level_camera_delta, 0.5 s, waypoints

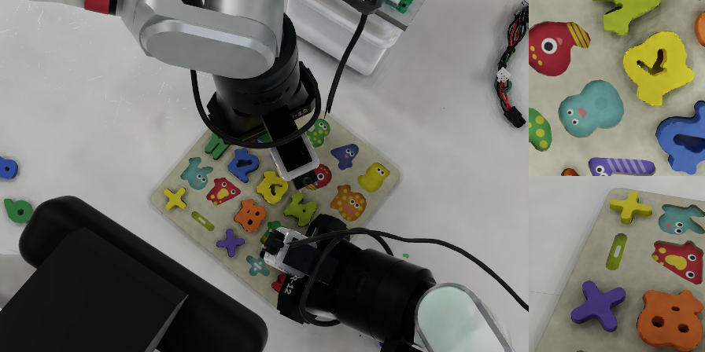R 14 806 53, -75 56 35, 42 0 91, 0. L 4 775 205, 10 98 -19, -90 1 -43, 36. Camera 826, 0 98 18, 100 0 0

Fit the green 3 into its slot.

R502503498499500499500 L559516501506465506488
